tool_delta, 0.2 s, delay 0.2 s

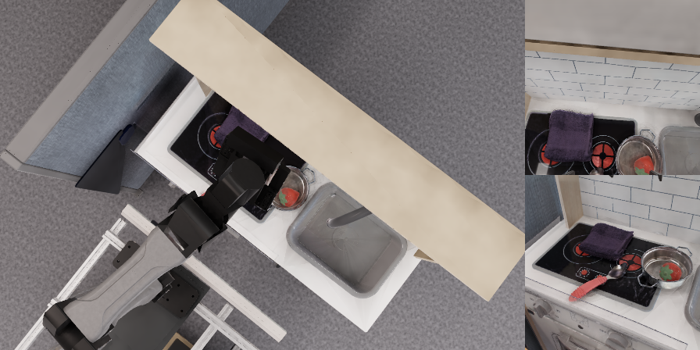R -19 1045 93, 43 71 56, 83 -6 -56, 74. Camera 1251, -1 100 8, 100 1 0

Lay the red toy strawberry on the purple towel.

R447523524518486476490
